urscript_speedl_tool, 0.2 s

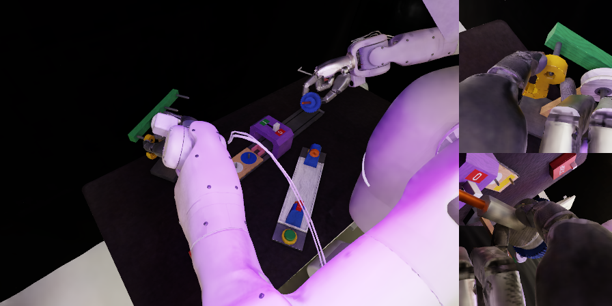R 261 508 665, -37 77 -52, 80 -1 -60, 14, tips -52 -84 193, -47 -103 193, -28 -77 100, -9 -79 93, 10 -87 83. L -197 466 460, -92 18 36, 39 28 88, 25, tips -48 80 196, -48 113 196, -23 75 103, -3 77 97, 16 85 87. Camera 703, 0 75 66, 100 1 0

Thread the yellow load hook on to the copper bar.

speedl(in_tool([0.000, 0.000, 0.000, 0.00, 0.00, 0.00]), a=5) # right
rq_move(255) # right
set_thumb([0.000, 0.000, 0.000]) # right
set_index([0.000, 0.000, 0.000]) # right
set_middle([0.000, 0.000, 0.000]) # right
set_ring([0.000, 0.000, 0.000]) # right
set_little([0.000, 0.000, 0.000]) # right
speedl(in_tool([-0.001, 0.001, -0.011, 0.00, 0.00, 0.00]), a=5) # left
rq_move(255) # left
set_thumb([0.000, 0.000, 0.000]) # left
set_index([0.000, 0.000, 0.000]) # left
set_middle([0.000, 0.000, 0.000]) # left
set_ring([0.000, 0.000, 0.000]) # left
set_little([0.000, 0.000, 0.000]) # left
